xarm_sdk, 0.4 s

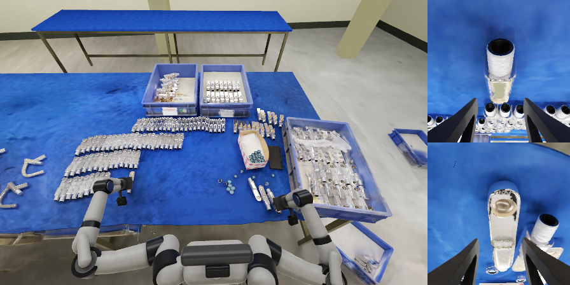R 287 -360 43, 28 9 -96, -25 97 2, 43. L 427 480 52, 50 5 -86, -11 99 0, 45. Camera -69 18 1013, 63 -3 -77, -4 -100 2
right.set_servo_cartesian([287.2, -359.9, 43.0, 179.1, 16.8, -165.7])
right.set_gripper_position(407)
left.set_servo_cartesian([426.7, 480.4, 52.1, -179.8, 30.5, -173.6])
left.set_gripper_position(423)

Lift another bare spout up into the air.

right.set_servo_cartesian([288.1, -361.0, 26.4, 179.6, 17.2, -165.6])
right.set_gripper_position(420)
left.set_servo_cartesian([418.9, 479.1, 66.3, -179.8, 30.0, -173.6])
left.set_gripper_position(436)
